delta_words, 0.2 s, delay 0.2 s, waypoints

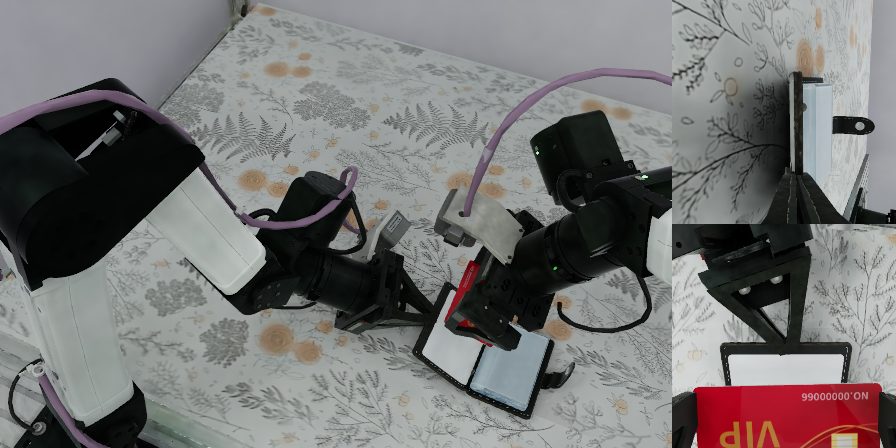R 137 594 379, -47 85 23, 44 0 90, 85. L 101 665 397, 88 46 -9, 43 -88 -20, 2. Camera 703, 0 78 62, 100 0 0

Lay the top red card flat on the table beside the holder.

R right 75 up 1 near 38 tipnear 4 tipright 8 close 4 L right 1 up 8 away 1 tipaway 3 tipleft 6 close 2
